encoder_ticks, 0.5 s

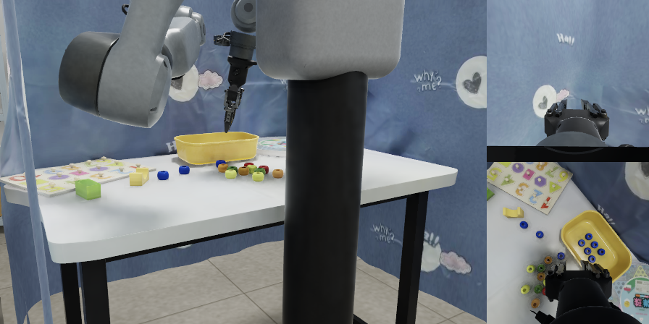R joints 49 73 -118 99 120 -26 12, 472 -64 107, 18 12 -98, 81 -58 8, 41. L joints 69 -67 -7 -122 -21 17 -69, 476 315 303, 81 57 -8, 58 -82 0, 39. Camera -556 464 268, 85 -48 -22, -49 -87 0
2603,2879,709,3179,3412,1747,2182,41,2837,1288,1973,656,1808,2247,1264,39

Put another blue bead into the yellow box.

2538,2945,698,3179,3360,1786,2208,41,2837,1288,1973,656,1808,2247,1264,40
